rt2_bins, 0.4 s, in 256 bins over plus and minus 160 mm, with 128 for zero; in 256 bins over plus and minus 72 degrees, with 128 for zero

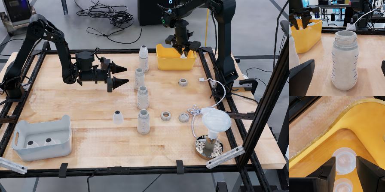R 278 -320 45, 7 -22 -97, -62 -77 13, 22. L 61 -23 83, 12 -99 -11, -99 -12 1, 75. Camera -873 -73 813, 74 -3 -68, -3 -100 1

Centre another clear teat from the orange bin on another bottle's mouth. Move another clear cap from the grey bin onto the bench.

0 128 128 128 128 128 128 208 130 107 120 128 128 128 33
